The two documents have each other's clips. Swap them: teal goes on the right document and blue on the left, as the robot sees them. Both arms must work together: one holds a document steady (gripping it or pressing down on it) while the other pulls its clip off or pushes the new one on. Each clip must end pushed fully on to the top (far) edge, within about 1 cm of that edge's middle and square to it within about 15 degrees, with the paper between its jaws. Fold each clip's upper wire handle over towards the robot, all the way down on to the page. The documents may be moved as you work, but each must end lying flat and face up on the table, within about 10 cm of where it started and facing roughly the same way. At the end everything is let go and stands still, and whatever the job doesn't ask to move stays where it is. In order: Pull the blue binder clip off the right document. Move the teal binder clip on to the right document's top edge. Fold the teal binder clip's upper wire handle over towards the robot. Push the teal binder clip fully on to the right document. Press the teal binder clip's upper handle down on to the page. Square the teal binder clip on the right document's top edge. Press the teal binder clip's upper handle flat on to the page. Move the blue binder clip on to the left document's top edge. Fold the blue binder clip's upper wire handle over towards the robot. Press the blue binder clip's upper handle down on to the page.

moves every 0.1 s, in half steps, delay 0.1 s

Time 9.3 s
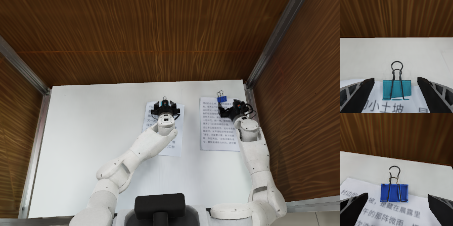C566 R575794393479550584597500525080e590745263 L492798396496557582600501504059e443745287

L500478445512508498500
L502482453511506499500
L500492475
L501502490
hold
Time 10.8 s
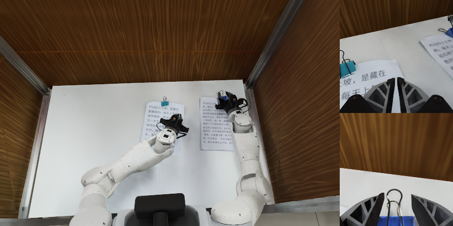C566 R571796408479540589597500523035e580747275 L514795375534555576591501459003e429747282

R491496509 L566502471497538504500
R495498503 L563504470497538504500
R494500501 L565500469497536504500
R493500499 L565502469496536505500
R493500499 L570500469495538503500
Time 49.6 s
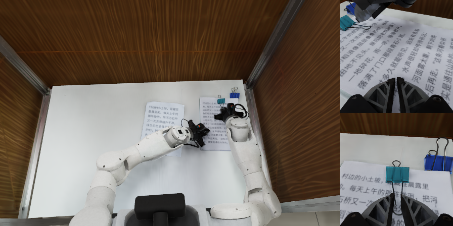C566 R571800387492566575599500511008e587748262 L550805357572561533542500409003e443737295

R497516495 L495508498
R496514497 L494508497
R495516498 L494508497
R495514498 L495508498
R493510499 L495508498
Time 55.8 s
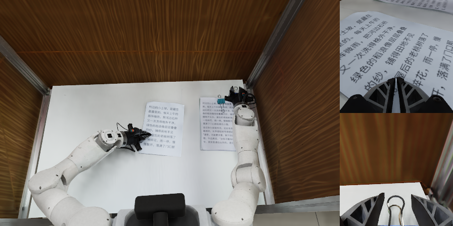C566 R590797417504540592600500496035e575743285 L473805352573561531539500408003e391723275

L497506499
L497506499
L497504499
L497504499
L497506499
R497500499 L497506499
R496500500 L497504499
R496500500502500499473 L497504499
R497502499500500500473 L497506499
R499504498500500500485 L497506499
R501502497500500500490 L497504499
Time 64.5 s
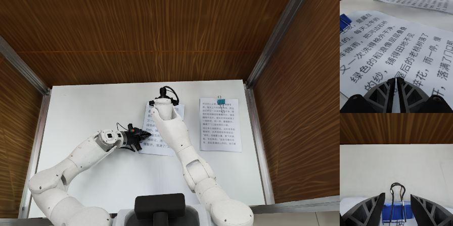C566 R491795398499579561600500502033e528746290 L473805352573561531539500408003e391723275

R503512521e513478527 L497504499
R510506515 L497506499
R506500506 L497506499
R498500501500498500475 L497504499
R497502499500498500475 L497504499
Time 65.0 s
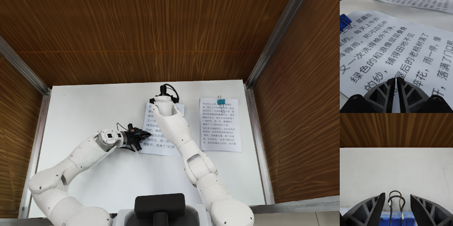C566 R492797401499579561600500502033e530743294 L473805352573561531539500408003e391723275

R500500500500500500487 L497506499
R500500500500500500490 L497506499
R500500500500500500490 L497504499
R500500500500500500490 L497504499
R501498497503500501490 L497506499
R501498497507500501490 L497506499
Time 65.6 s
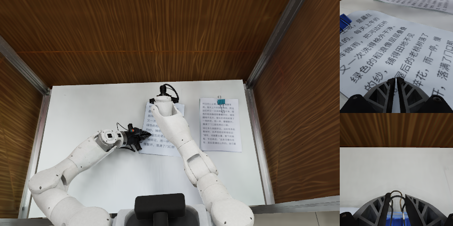C566 R492797401499579562600500502019e530743293 L473805352573561531539500408003e391723275

R501496493521500500490 L497504499
R500494488530500500490 L497504499
R501502481528500501490 L496506497
R502504478525500500490 L496506497
R503502476534498500490 L497506499
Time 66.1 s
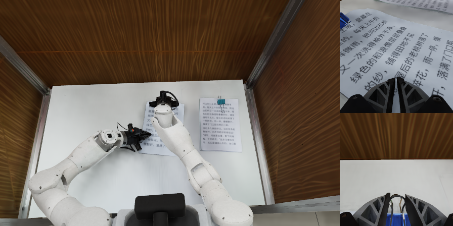C566 R491793400499563577600500501019e535751286 L473805352573561531539500408003e391723275

R502502474543498499490 L497506499
R504508470538498500490 L496506497
R504510470534498500490 L496506497
R503510480518500499516 L496506497
R501514490502500499516 L496504497
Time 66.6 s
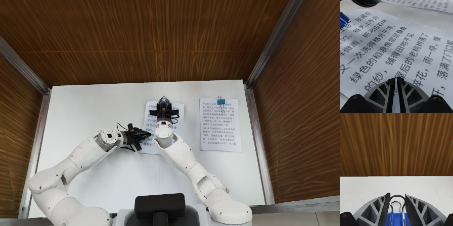C566 R492792396498533594600500502021e542757275 L473805352573561531539500408003e391723275

R499502498500500500511 L496506497
L496506497
L496506497
L496506497
L496506497
R498500505484500500500 L496506497
R497500511470500500500 L496506497
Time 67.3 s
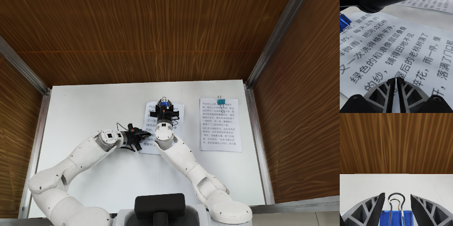C566 R492794395498536593600499502034e541757276 L473805352573561531539500408003e391723275

R497482524462500502500 L496506497
R497482527454500500500 L496506497
R496478530454502500500 L496506497
R491482530453502501500 L496506497
R490484528455500502500 L496506497
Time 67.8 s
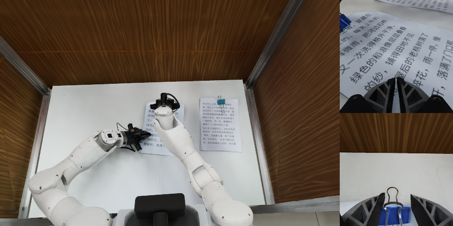C566 R493795398500571570600498502034e535750286 L473805352573561531539500408003e391723275

R489480526460500501500 L496504497
R492482518479500503478 L496506497
R491478512496500502478 L496506497
R496502493500500500488e514502501 L496504497
R499514485e520512496 L496506497
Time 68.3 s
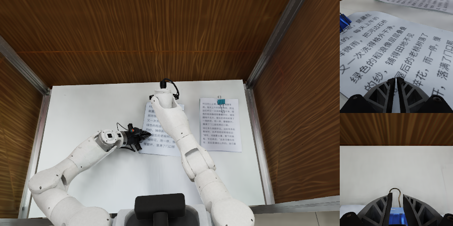C566 R491794401499585553600500502013e528738298 L473805352573561531539500408003e391723275

R511504474504500498500 L496506497
R510494460504500500500 L496506497
R502498449510500501500 L496506497
R503504446514500501500 L496506497
R505516443516500500500e549552444 L496506497
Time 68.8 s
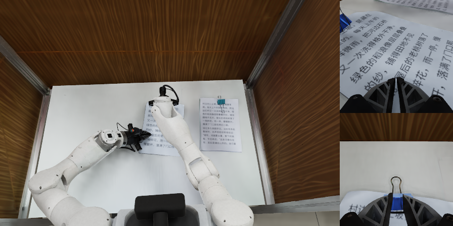C566 R491792393499581559600500502013e533746290 L473805352573561531539500408003e391723275

R507524442516500500500e556544449 L496506497
R514530451517500498500 L496506497
R513534457517500498500 L496506497
R507538462515500499500 L496506497
R506538469511500499500 L496506497
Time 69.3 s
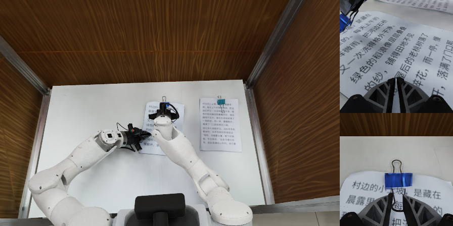C566 R491796382498570572600500502013e543756278 L473805352573561531539500408003e391723275

R506538478 L496506497
R506534485 L496506497
R504528491 L496506497
R503524496 L496506497
R502518499 L496506497
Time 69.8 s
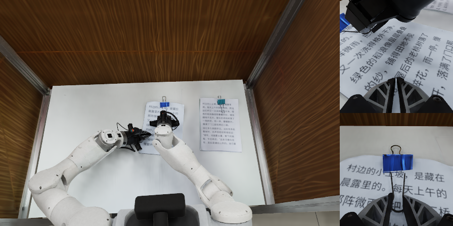C566 R492804378499567574600500502013e545758273 L473805352573561531539500408003e391723275

R502512499 L496506497
R501496515 L496506497
R502482529 L496506497
R500470555 L496506497
R496460573 L496506497
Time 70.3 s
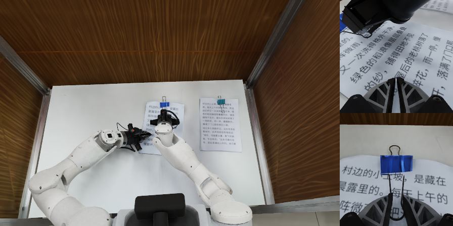C566 R492804381499568573600499502013e544757276 L473805352573561531539500408003e391723275

R496466573 L496506497
R495476566 L496506497
R498498538 L496506497
R500508516 L496506497
R498516501 L496506497
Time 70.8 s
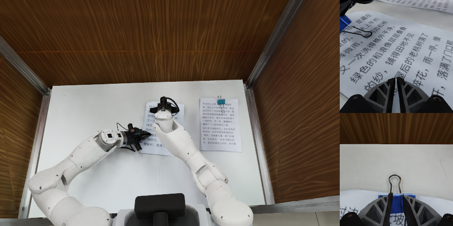C566 R492800394499567574600500502013e540751286 L473805352573561531539500408003e391723275

R499514498 L496506497
R498496488 L496506497
R498484476 L496506497
R502484449 L496506497
R505490426 L496506497
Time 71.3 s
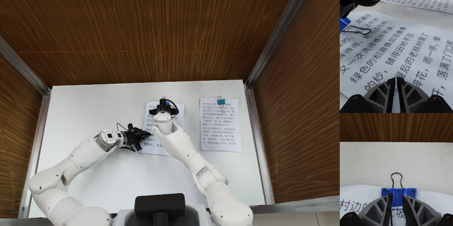C566 R491799391499567574600500502013e541753283 L473805352573561531539500408003e391723275

R504506425 L496506497
R505514438 L496506497
R505520463 L496506497
R504522482 L496506497
R503518494 L496506497
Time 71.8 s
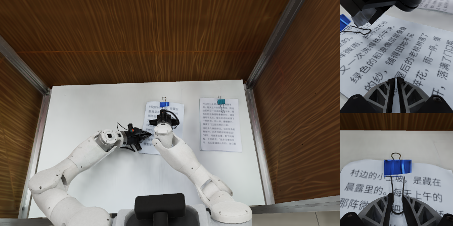C566 R492800378499567574600500502013e545758273 L473805352573561531539500408003e391723275

R503516496 L496506497
R503516501 L496506497
R503516501 L496506497
R503512501 L496506497
R502508504 L496504497
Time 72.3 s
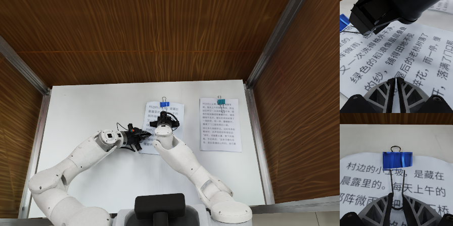C566 R492804377499568574600500502013e546759273 L473805352573561531539500408003e391723275

R502508504 L496506497
R501506502 L496506497
R500506500 L496506497
R500506500 L496506497
R500506500 L496506497
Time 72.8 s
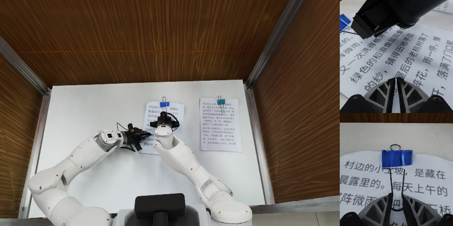C566 R492805377499567574600500502013e546759273 L473805352573561531539500408003e391723275

R500506500 L496506497
R502506499 L496506497
R501504497 L496506497
R501504497 L496506497
R501504497 L496506497
R501504497 L496506497
R502504499 L496506497
R501482497 L495478496
R501460497 L494450497
R501436486508498502540 L477420495502502499540
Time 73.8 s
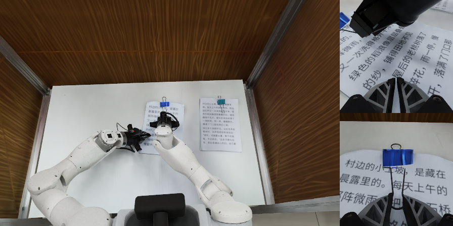C566 R492804377499568573600499502013e546759272 L472804350572562530539499408003e390722273

R503426471514498501540 L460402494504502498540
R506436456513498500540 L456418494503500501540
R504442452514496501534 L468434495504500498540
R504454461513496502522 L486462499504500498532
R506464469510498501509 L496480505504500498515
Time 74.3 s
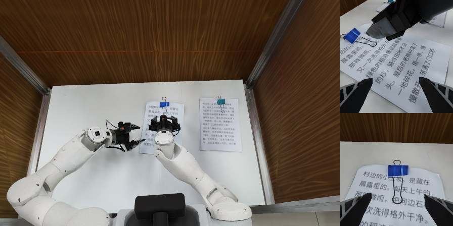C566 R492788368496560580600500505074e551761266 L464788347572563529538499408070e382713267

R505478484 L503488505
R502490495 L501490506
R503494501 L501490506
R501494502 L501490506
R501496502 L501492506
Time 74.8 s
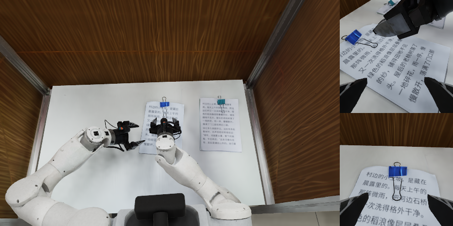C566 R492785365495558582600500506079e553761263 L464787347573562529538499408079e382713266

L500494504
hold
hold
hold
hold
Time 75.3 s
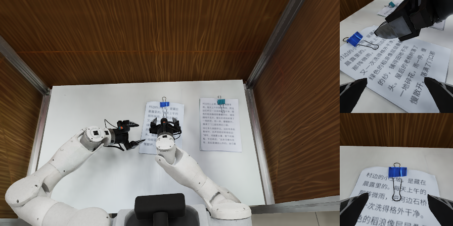C566 R493785365495557582600500506079e553761263 L464786348573561530538500408079e382712266

hold
hold
hold
hold
hold
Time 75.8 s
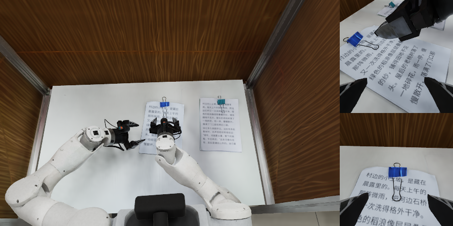C566 R493785365495557582600500506079e553761263 L464786348573561530538500408079e382712266

hold
hold
hold
hold
hold
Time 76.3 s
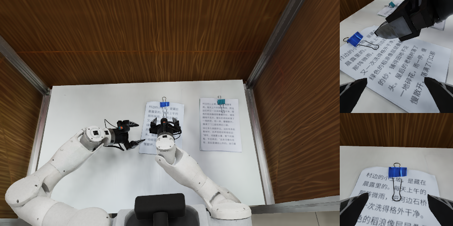C566 R493785365495557582600500506079e553761263 L464786348573561530538500408079e382712266

done
